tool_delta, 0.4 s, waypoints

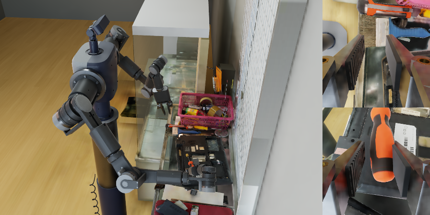R 162 1224 1216, -11 71 69, 98 -3 18, 28. L 34 1132 1607, 22 96 20, 98 -21 -4, 24. Camera 1308, 0 56 83, 100 0 0

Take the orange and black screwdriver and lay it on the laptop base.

R494504503498501500472 L500500500500500500501
